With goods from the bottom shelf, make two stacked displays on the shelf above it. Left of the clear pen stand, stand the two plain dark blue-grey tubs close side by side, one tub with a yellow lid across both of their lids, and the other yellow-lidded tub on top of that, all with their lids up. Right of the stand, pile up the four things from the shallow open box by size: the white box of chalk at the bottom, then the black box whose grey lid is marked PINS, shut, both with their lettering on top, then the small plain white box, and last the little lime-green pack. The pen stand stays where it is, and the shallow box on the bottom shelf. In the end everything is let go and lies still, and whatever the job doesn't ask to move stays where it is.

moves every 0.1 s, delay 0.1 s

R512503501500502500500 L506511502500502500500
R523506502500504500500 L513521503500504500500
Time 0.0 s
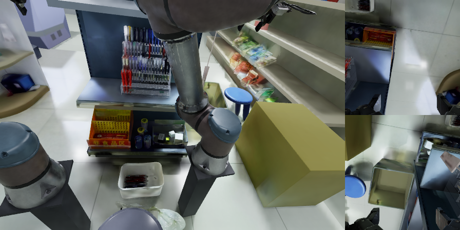C540 R590538452492588547402503478087 L372539403490587547402500480088

R546511503500507500500 L526542507500509501495
R564517503500510500500 L536560509500513501495
R579521502500512500500 L546577512500516502491
R589525500500513500500 L553589514500519502491
R594527495500514500500 L558596514501521502490
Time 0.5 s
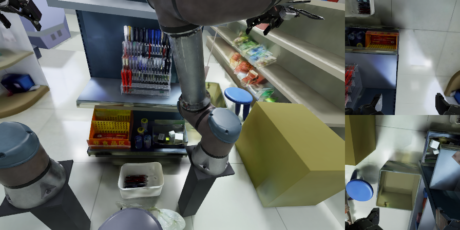C540 R604541453496588548401503486087 L380552405494588548401499489083

R597529492500515500500 L561600514501522502492
R597530486500515500500 L562602513502522503491
R597532482500515500500 L563603513502523503492
R596533477500515500500 L563603512502523504491
R595534473500515500500 L563603511502524504492
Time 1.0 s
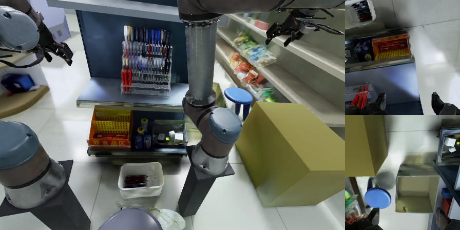C540 R632549450503588548400503501087 L399582410503587549401497512073

R593535468500515500500 L564603509502524505493
R591536465500515500500 L564603508503525506495
R589537460500515500500 L564602506503525507500
R587538457500514500500 L564602505503526508500
R584539453500514501500 L563600503504527508500
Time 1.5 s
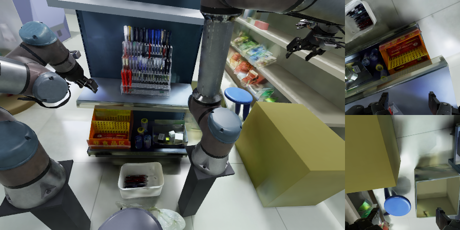C540 R660560441511588547401504516087 L418613413511586550407491536066

R582540449500514501500 L562598502504527509500
R579541445500514500500 L561597501505528509500
R577541443500514500500 L561597501506529509500
R572540441500514500500 L561599503508530509500
R567540441500513500500 L561601504509531508500
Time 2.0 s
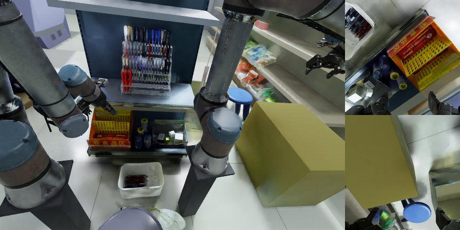C540 R684572425517588545405503530087 L438643415517585550423481560066

R556534449500511500500 L561602508511531507500
R546528456500510500500 L560604511512531505500
R531519470500507500500 L558604517512529503500
R519512481500504500500 L557604521511527500500
R511506489 L554599528507522496500
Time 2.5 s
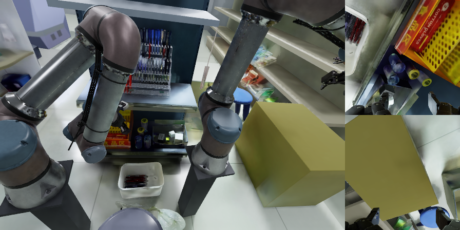C540 R699581411522588542409503541087 L457673418528581552446469578066

R506503495 L551593534503518493500
R503501497 L545584540495511488500
R502500499 L541575545489505485500
L533563540485500485500
L527551535484497486500
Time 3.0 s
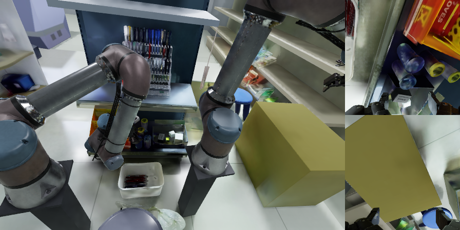C540 R701582409522588542409503542087 L472700428543578546458473586066

L518535524487497490500
L511522515491498494500
L505512508495499497500
L502506504497499499500
L501503502
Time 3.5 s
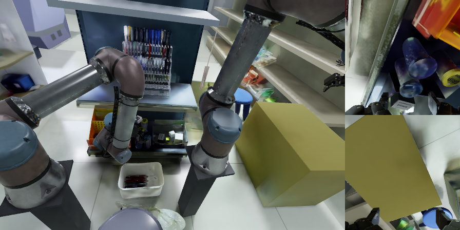C540 R701582409522588542409503542087 L478710435550578537454487588066

L500502501
hold
hold
hold
hold
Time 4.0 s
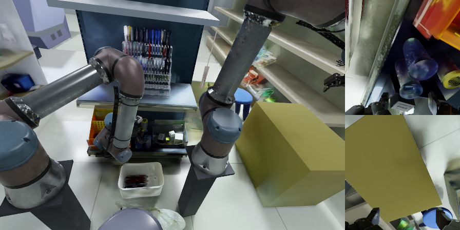C540 R701582409522588542409503542087 L478711435550579537453488588066

L503508505497499495500
L506517509494499491500
L509527513490498488500
L511534515488497486500
L513536515490498488500
L514536513492498491500
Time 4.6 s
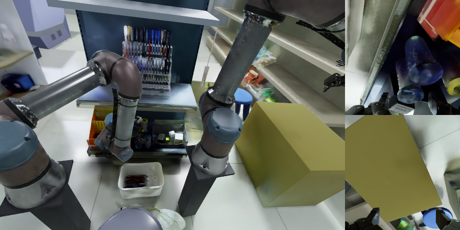C540 R701582409522588542409503542087 L480716438556576532451499587066

L514534511495499494500
L514533509497500497500
L510524506
L507517503
L504510501500500500460
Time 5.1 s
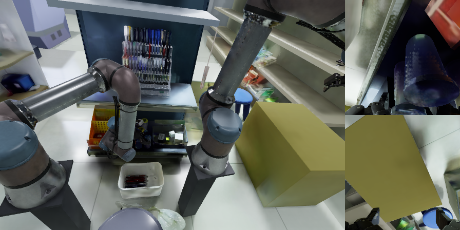C540 R701582409522588542409503542087 L484725442560574529450506587066

L502506499500500500460
L501503499500500500460
L500502499
L500501499500500500460
L500501499500500500460
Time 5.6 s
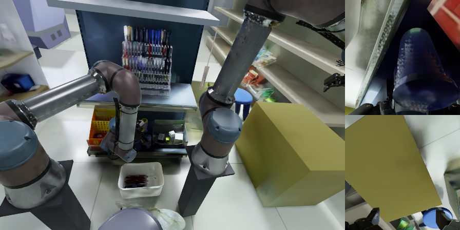C540 R701582409522588542409503542087 L485727442560574529450507587048

L500501499500500500460
L500501499500500500460
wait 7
L499493498
L498485497
L498477490501501501490
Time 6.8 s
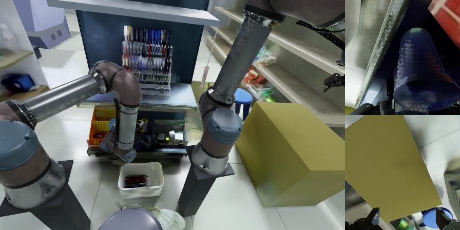C540 R701582409522588542409503542087 L485727442560574529450507587048

L499469485502502502490
L500460476503503503490
L500455469504505504490
L499447459505505505490
L498441451506505506490
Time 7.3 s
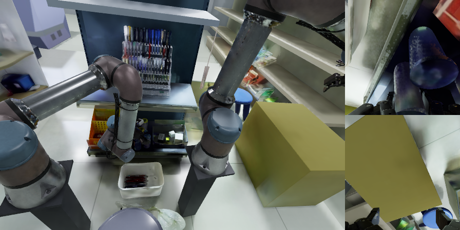C540 R701582409522588542409503542087 L484718436559575529452504588048

L493431443507504507490
L488424438507502507490
L478413444504497506490
L470404451501493504490
L460397466497488501490
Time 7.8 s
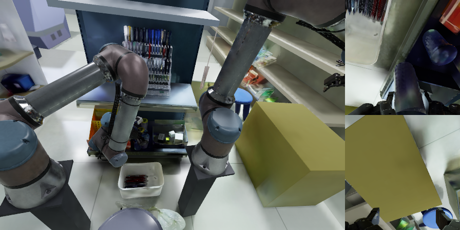C540 R701582409522588542409503542087 L481698419555577532454496589048

L454392479493484499490
L448391491491482497490
L444391499489480495490
L440393506489480494490
L438394511489480492490
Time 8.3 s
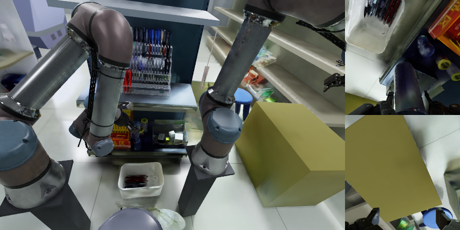C540 R701582409522588542409503542087 L468666414550579535441502581048

L435397519491482492490
L433400525493483491490
L431410539496487492490
L429418551499491494490
L429435568502496496490
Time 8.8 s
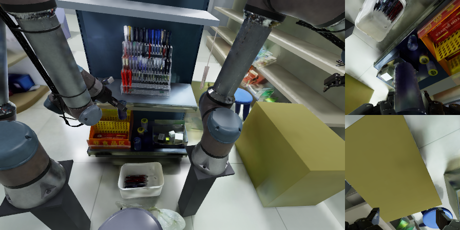C540 R701582409522588542409503542087 L449637421550579537428514568048

L429449580505500498490
L435468586507504500490
L441484588509507501490
L456499575509508502490
L469510562508509502490
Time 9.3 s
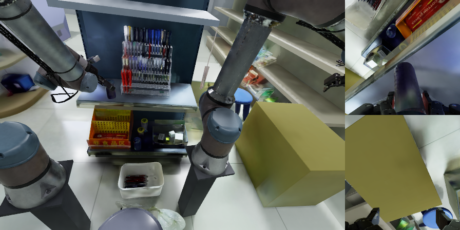C540 R701582409522588542409503542087 L430624445551576540428512569048

L481510542506507502490
L490508525504505501490
L495505514502503501490
L497502506
L498501503
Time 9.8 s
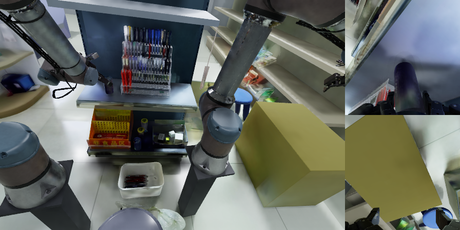C540 R701582409522588542409503542087 L425626457553574541433507574048

hold
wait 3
L500504500
L501510501
L501512501
L501514501
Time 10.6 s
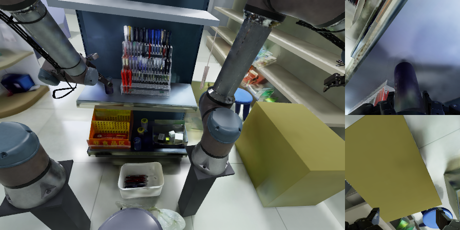C540 R701582409522588542409503542087 L424627458553574541433507574048

L501510500
L501507500
L501504499501500500519
L500503499501500500519
L500502499501500500519
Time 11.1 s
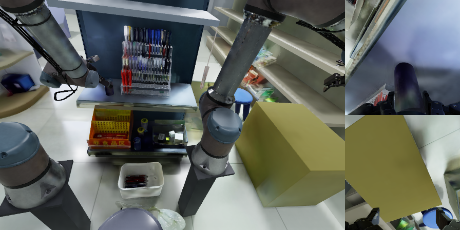C540 R701582409522588542409503542087 L424630458553574541433507574048

L500501499500500500519
L500501499500500500518
hold
hold
hold
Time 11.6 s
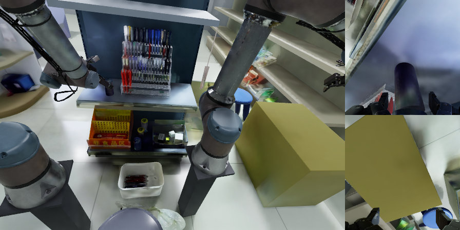C540 R701582409522588542409503542087 L424630458553574541433506574067

L494492494
L488483489
L480472479498495500500
L475464471496489500500
L483474458491477501500
L493487448487465501500
L512508440485458502500
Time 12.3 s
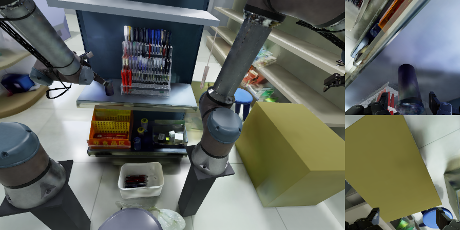C540 R701582409522588542409503542087 L419623452549576543427509568067

L527525435485454502500
L540540435487454503500
L548550436489455504500
L553560442492457505500
L557568449494459506500
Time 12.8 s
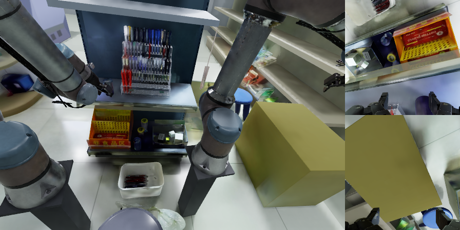C540 R701582409522588542409503542087 L428632433525585547405514527067

L558577462497463508500
L560584474499466509500
L560590488501468509500
L559594498502470509500
L559597507504470509500
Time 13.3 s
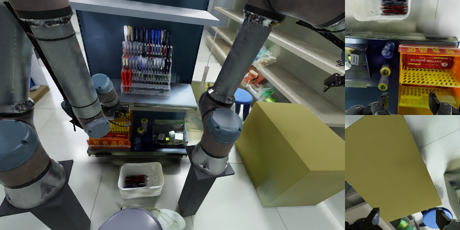C540 R701582409522588542409503542087 L445656422500588547401506488067

L557600511505471509500
L554602516507470509500
L552604518509470509500
L545600520510471508500
L539595521510472508500
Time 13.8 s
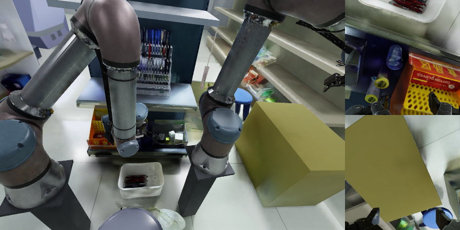C540 R701582409522588542409503542087 L462686425476585548409498458067

L528579519509476506500
L520565517508480505500
L512544512506487503500
L507527508504492502500
L504515504502496501500
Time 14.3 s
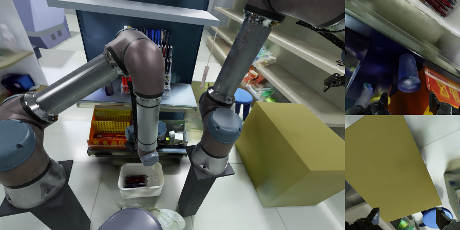C540 R701582409522588542409503542087 L470708431460578547422497438067

L502507502
L501503501
hold
hold
hold
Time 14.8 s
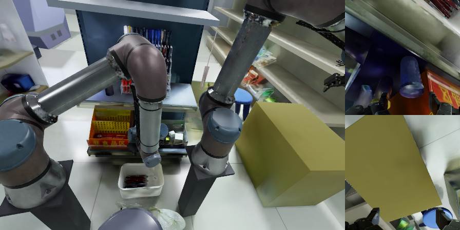C540 R701582409522588542409503542087 L471711431458578547423498436067

hold
L499506500501493501500
L498513500502487501500
L497521499503479502500
L496527499504473502500
L491533502504475502500
L486537506503478502500
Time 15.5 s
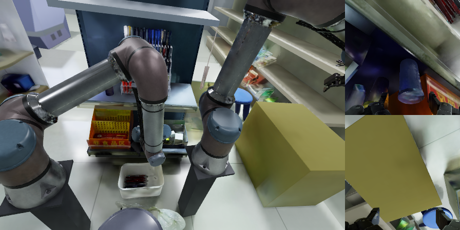C540 R701582409522588542409503542087 L470715431451576542434498425067

L481536509502485502500
L479535511501490501500
L483525509500495501500
L488517506
L493509504500499500460
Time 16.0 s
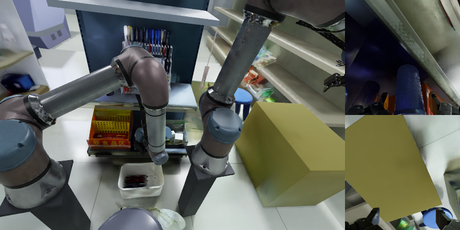C540 R701582409522588542409503542087 L465725434443574536446499416067

L497505502500499500460
L499502501500500500460
hold
L500500500500500500460
L500500500500500500460
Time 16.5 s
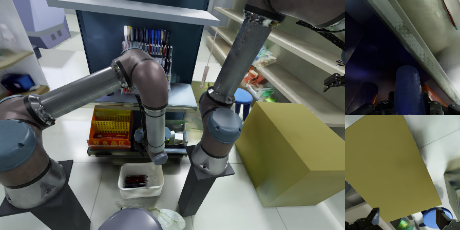C540 R701582409522588542409503542087 L464727434443574535447499415046

L500500500500500500460
L501491498500500499460
L503483497
L507463491497506495490
L511446485494511492490
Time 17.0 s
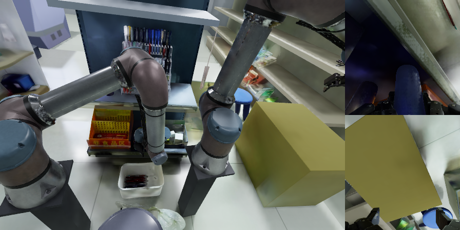C540 R701582409522588542409503542087 L464726434443574535447499415046

L502426478490521489490
L492412472487528487490
L477403468486535487490
L465398466486539487490
L454397466487541489490
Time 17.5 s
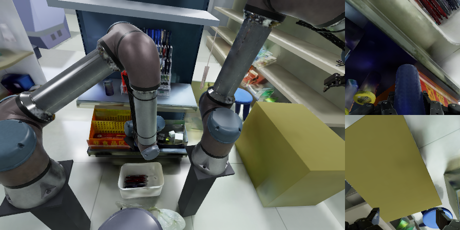C540 R701582409522588542409503542087 L463704428459583537430497429046

L448397467488543489490
L444397469490544490490
L441398471492544491490
L439398476496544491490
L437399482498544491490
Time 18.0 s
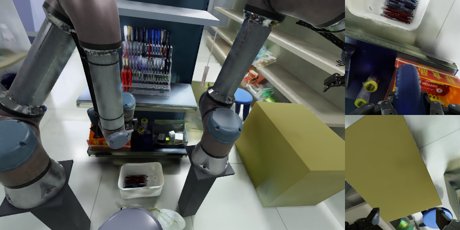C540 R701582409522588542409503542087 L448674419485591538406499466046

L435400492501543490490
L433401501504543490490
L433406514506542491490
L432409523509541492490
L433419538512542493490
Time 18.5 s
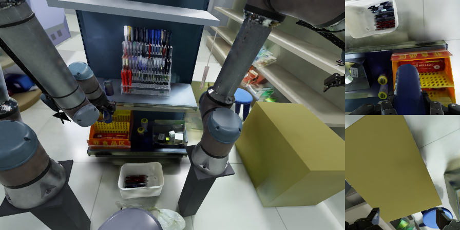C540 R701582409522588542409503542087 L429645418512592538401509510046

L434427550514542494490
L437442565517545495490
L440455577520547496490
L457475582522547496490
L473491585523546495490
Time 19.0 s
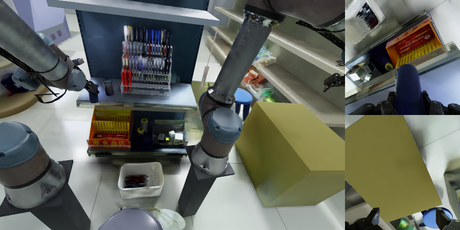C540 R701582409522588542409503542087 L411625434535585539416510554046

L491504572520537495490
L504511558517530495490
L508511538511519496490
L507507523507512498490
L505504512504506499490
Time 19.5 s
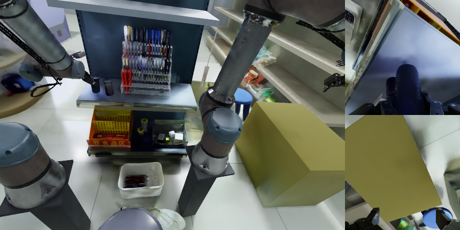C540 R701582409522588542409503542087 L408625454554576537442501581046

L503501506502503500490
L501500503
L501499502
hold
hold
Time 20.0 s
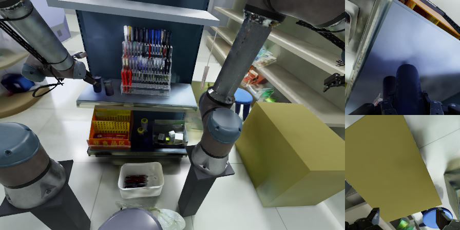C540 R701582409522588542409503542087 L409626456555575537445500583046

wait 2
L501506500
L502511501
L501514501
L501515500
L501512500
L500508499
L500505499501500499515
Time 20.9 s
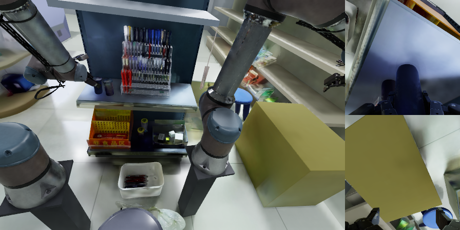C540 R701582409522588542409503542087 L409630457555575537445499584046

L500503499500500499515
L500502499500500499515
L500501499500500500515
L500501499500500500515
hold
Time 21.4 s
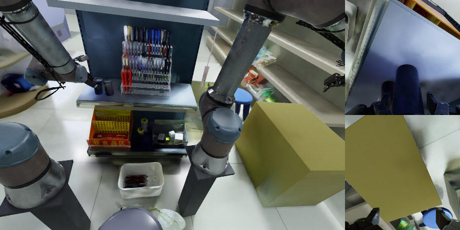C540 R701582409522588542409503542087 L410630457556574537445499584061

hold
L493491494
L486483490
L478472480498494500500
L473464473496488500500
L482473461492475500500
L492484453489463501500
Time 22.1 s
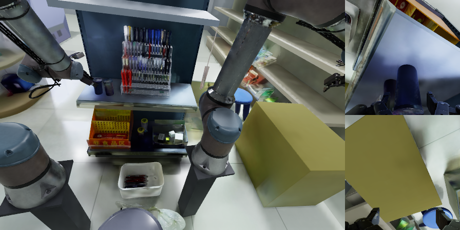C540 R701582409522588542409503542087 L405625453554575538442500581061

L511503445488456501500
L527518441488451501500
L540532440490451500506
L550542440493452500506
L556550444496455500507
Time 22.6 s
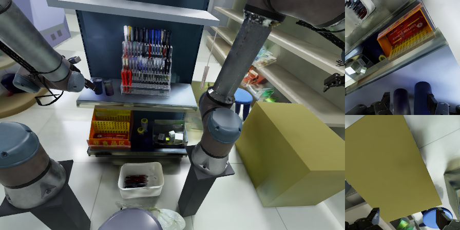C540 R701582409522588542409503542087 L410627437533581547413507549061

L560555448498458501507
L563564459500462502500
L566571469503464502500
L567578486506468503500
L567584499509470504500
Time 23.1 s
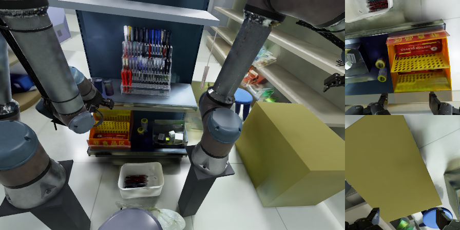C540 R701582409522588542409503542087 L428646423509584554400507507068

L566588512511472503500
L566590522514474503500
L564592530515475502500
L562593536516476501500
L558593543516478502500
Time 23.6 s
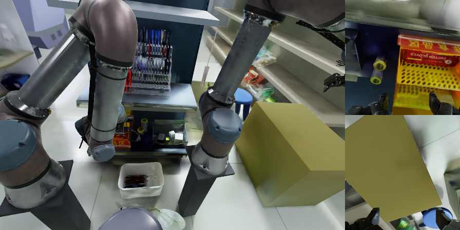C540 R701582409522588542409503542087 L448672427489577563402504479068

L556591548515479502500
L549585551513482504500
L543580553510484505500
L533565547507488505500
L524553541505491505500
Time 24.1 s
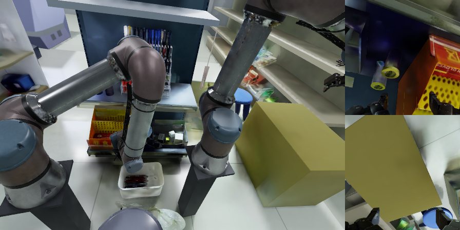C540 R701582409522588542409503542087 L464698441474567569409506460068

L514535529503494504500
L508522518502496503500
L503512510
L501506505
L500503502
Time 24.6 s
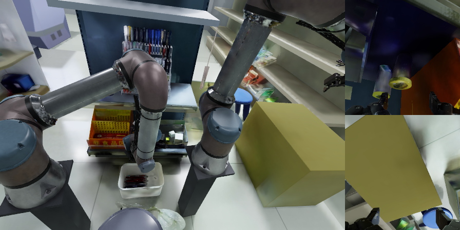C540 R701582409522588542409503542087 L469709449467564570411504454068

hold
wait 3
L500507507500499501500
L501514514500498502500
L500522522500497503500
L499528528500496504500
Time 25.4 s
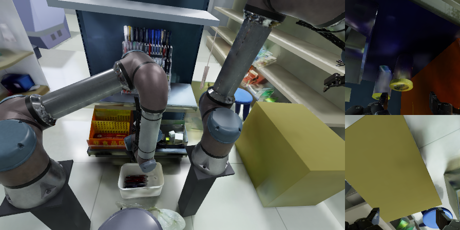C540 R701582409522588542409503542087 L470711451465563569412503453068

L495529530500497504500
L492529530500498503500
L489526528
L488523525
L491516518
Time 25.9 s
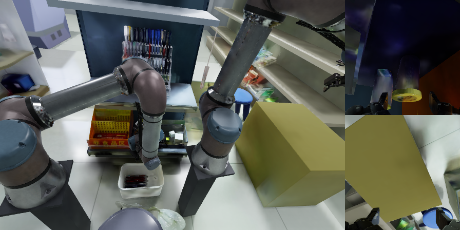C540 R701582409522588542409503542087 L468719459461562568413500451068

L494510512
L496506507500500500460
L498503504500500500460
L499501502500500500460
hold
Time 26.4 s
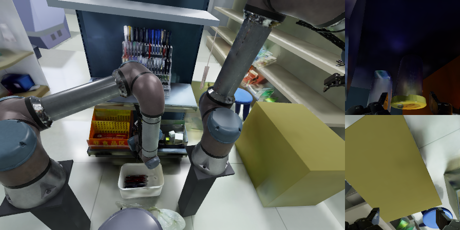C540 R701582409522588542409503542087 L466723463461562568413500450062

L501500499500500500460
L501500499500500500460
L501500499500500500460
L502491496500500499460
L503481492
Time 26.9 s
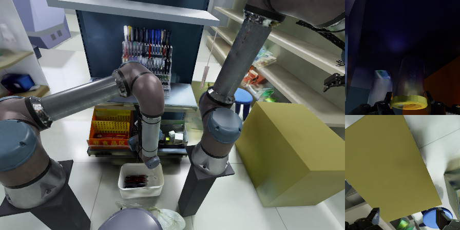C540 R701582409522588542409503542087 L466723463461561568413500450053

L505465478501502496490
L508449465503503492490
L503434447503506489490
L498424434502508487490
L490415427498512489490
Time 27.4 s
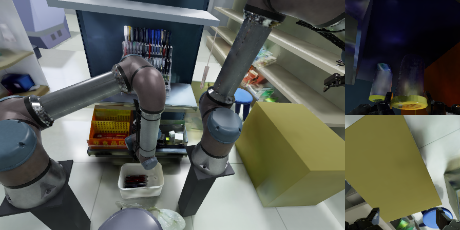C540 R701582409522588542409503542087 L467712456465562570412505453053

L483410425495515491490
L476405427491519495490
L470401431487523498490
L466398436485527500490
L462395441484530501490
